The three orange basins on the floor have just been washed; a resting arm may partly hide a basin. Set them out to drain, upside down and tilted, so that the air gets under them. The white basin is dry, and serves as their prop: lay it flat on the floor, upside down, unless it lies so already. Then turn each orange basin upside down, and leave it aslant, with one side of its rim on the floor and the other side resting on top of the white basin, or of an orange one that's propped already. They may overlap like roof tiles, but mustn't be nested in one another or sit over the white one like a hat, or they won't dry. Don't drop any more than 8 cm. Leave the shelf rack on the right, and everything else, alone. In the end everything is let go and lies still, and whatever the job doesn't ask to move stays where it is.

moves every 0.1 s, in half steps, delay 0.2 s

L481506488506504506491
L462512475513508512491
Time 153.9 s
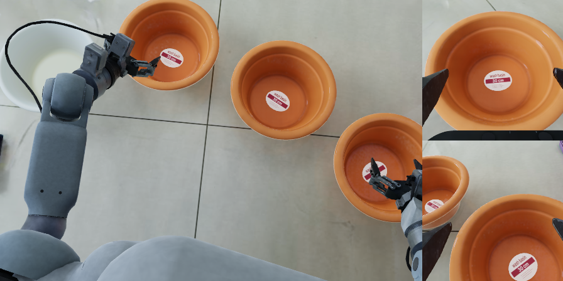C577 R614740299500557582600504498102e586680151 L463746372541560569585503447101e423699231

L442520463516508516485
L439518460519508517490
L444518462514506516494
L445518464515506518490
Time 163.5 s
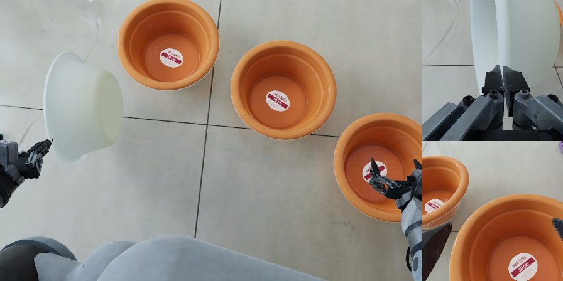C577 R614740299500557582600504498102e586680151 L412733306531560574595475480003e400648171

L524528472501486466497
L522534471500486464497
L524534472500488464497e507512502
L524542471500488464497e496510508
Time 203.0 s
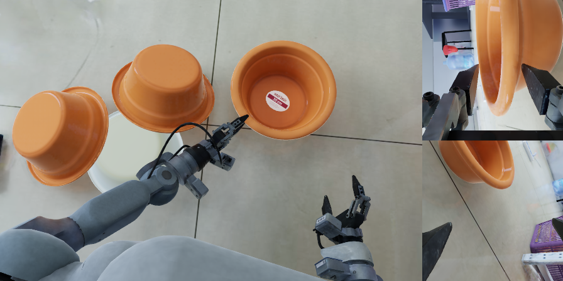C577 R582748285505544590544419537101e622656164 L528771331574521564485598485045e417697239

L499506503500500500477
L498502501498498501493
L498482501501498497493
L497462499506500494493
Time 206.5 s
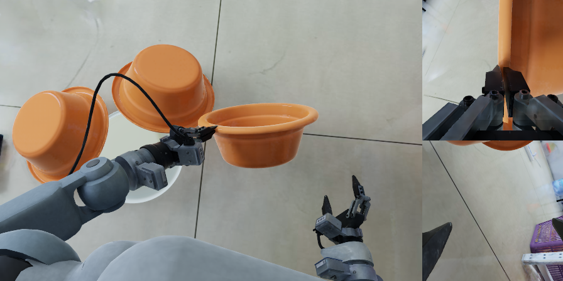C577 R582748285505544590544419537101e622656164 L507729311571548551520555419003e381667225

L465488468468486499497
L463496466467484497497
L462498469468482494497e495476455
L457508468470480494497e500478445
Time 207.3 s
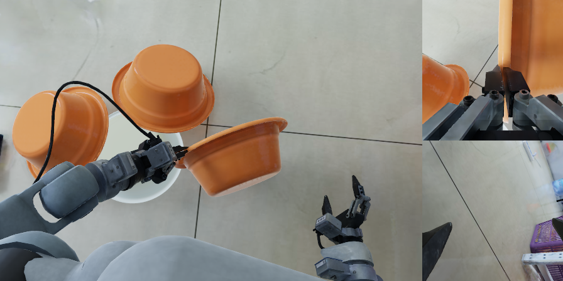C577 R582748285505544590544419537101e622656164 L492728297565565540546510411003e378655210

L449536469477476483497
L448542465474476480497
L449542465475478477497
L448546467478480478497
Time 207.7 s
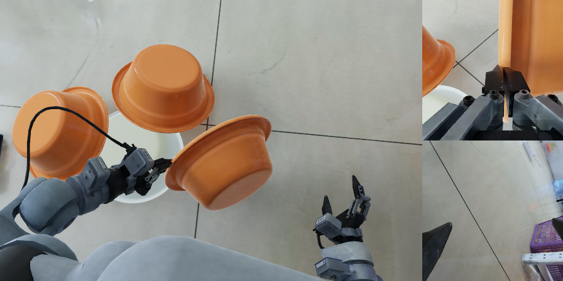C577 R582748285505544590544419537101e622656164 L484732291567563539558490419003e380650198

L449548465477480476497
L450552467477480476497
L449556465477480476497
L453556463478482474497
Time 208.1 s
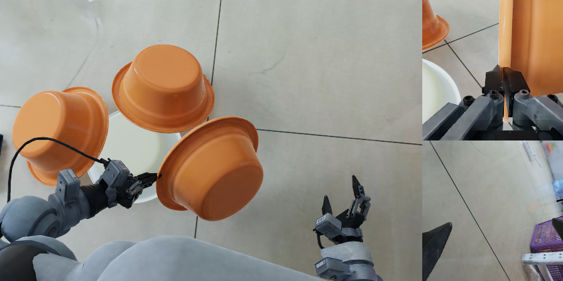C577 R582748285505544590544419537101e622656164 L475739284573556539565462434003e384647189

L455560463476484473497
L456564467476484473497
L459564468476486474497
L463568466474486475497
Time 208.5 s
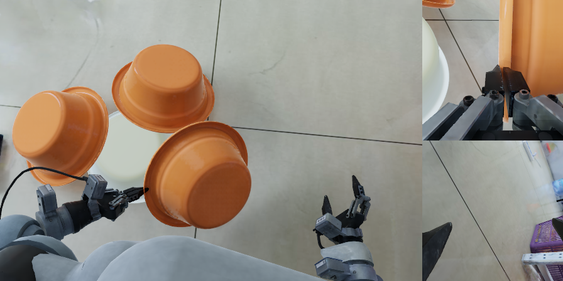C577 R582748285505544590544419537101e622656164 L466749277578547540562440450003e387651187

L464568470474488475497e522550514
L478546480484492484497
L481542488483494489497
L488538485482494485497
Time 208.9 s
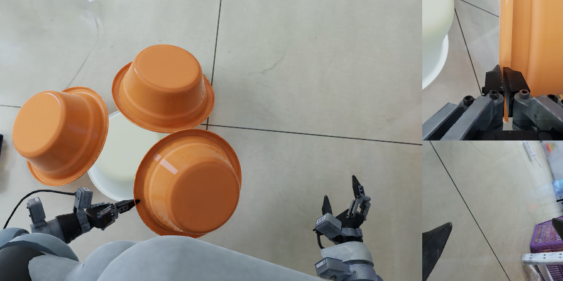C577 R582748285505544590544419537101e622656164 L460760272583540540553423466003e390659189

L486544486483494487497
L492532488488496491497
L498526494494498496497
L501522496
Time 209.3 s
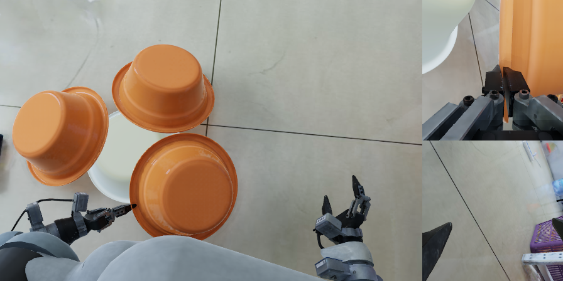C577 R582748285505544590544419537101e622656164 L457767270584537539548415477003e392664192

L502520495
L502518495
L505516496
L503514497
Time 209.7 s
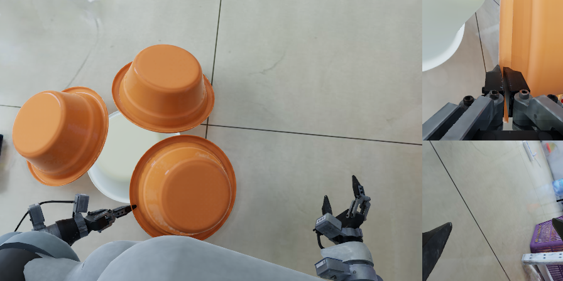C577 R582748285505544590544419537101e622656164 L456771270584537539547414479003e393667194

L503514497
L502512495
L504506494
L505502496
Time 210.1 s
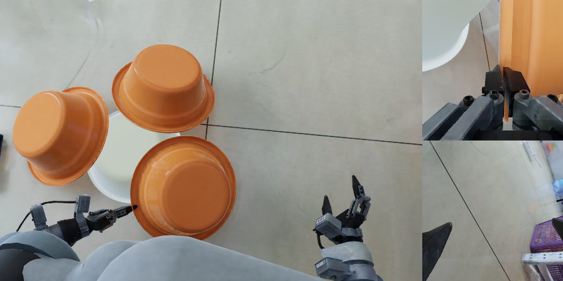C577 R582748285505544590544419537101e622656164 L456774270584537539547414479003e394670195

L505500496
L505500496
L503500497
hold
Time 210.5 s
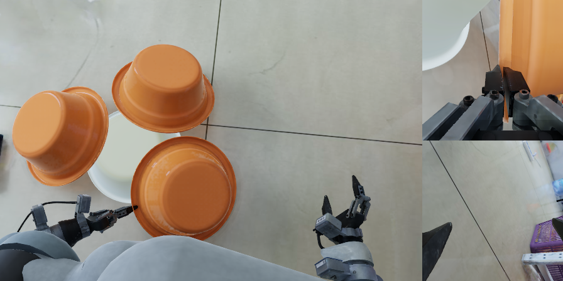C577 R582748285505544590544419537101e622656164 L457774270584536539547414479003e395670196

hold
hold
L500500500500500500522
L500500500500500500522
L487496494501500502517
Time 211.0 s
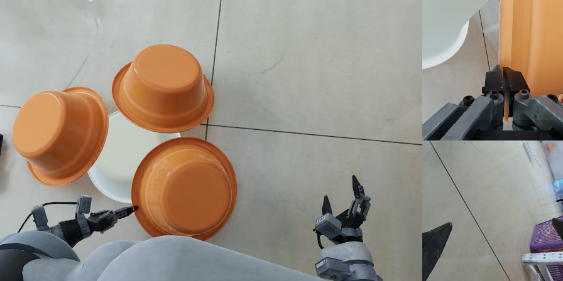C577 R582748285505544590544419537101e622656164 L457774270585536539547414479003e395670196

L475492490501500502505
L455484482
L441478478
L441470476499500503526
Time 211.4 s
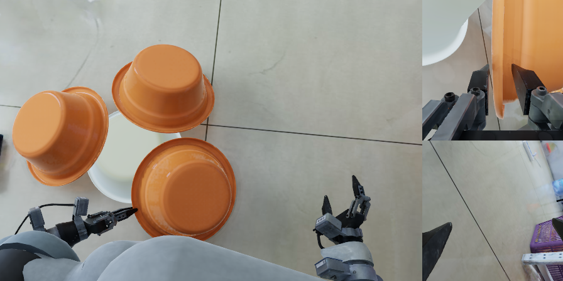C577 R582748285505544590544419537101e622656164 L454773268585536539546414478023e394668195

L448462478497500503526
L466442487498500505540
L478430493498500507531
L490420495498502507540
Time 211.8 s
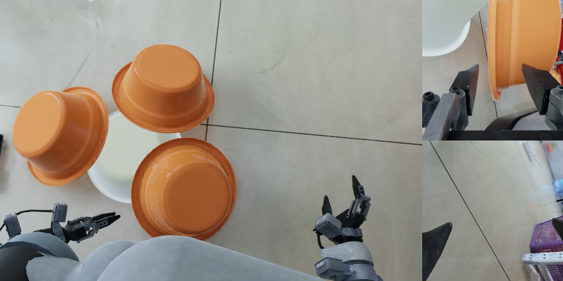C577 R582748285505544590544419537101e622656164 L445767264584537539547414479045e390662193

L495420498496502508532
L500450500499502504521
L502480499501502502508e502488489
Le506500492
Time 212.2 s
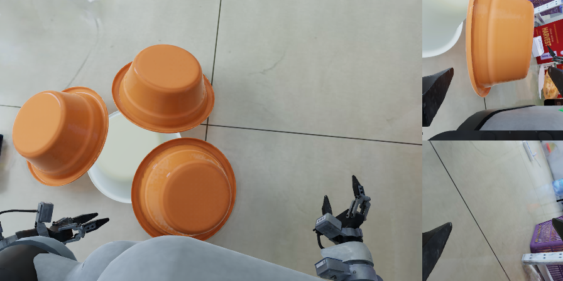C577 R582748285505544590544419537101e622656164 L442752263582542538552416481096e385646187

hold
hold
hold
hold
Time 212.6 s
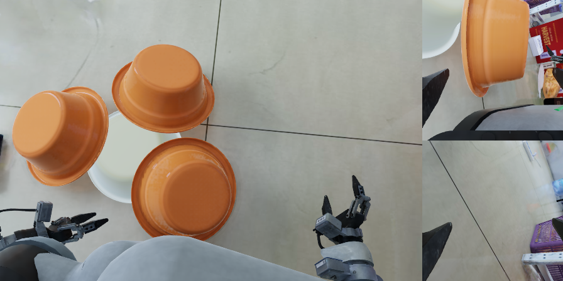C577 R582748285505544590544419537101e622656164 L442750263582543538552417481101e385644186

hold
hold
hold
hold
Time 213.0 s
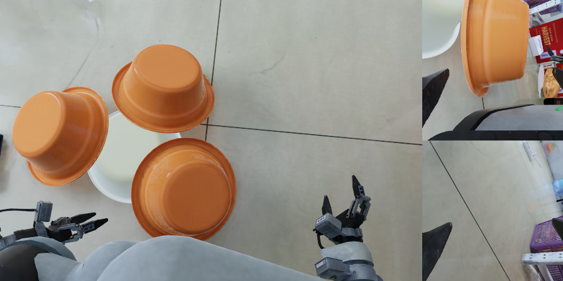C577 R582748285505544590544419537101e622656164 L442750263582543538552417481101e385644186

hold
hold
hold
hold
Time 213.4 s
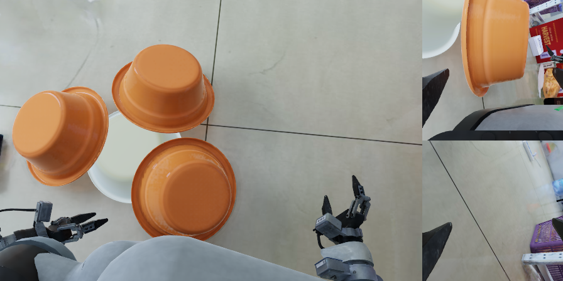C577 R582748285505544590544419537101e622656164 L442750263582543538552417481101e385644186

hold
hold
hold
hold
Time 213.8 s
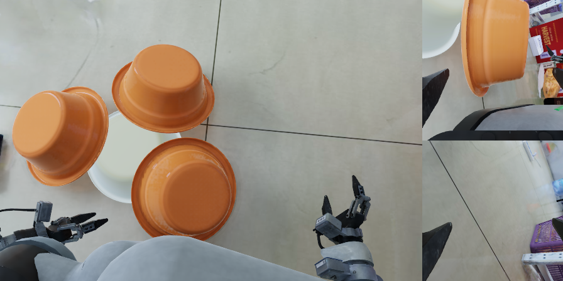C577 R582748285505544590544419537101e622656164 L442750263582543538552417481101e385644186

done
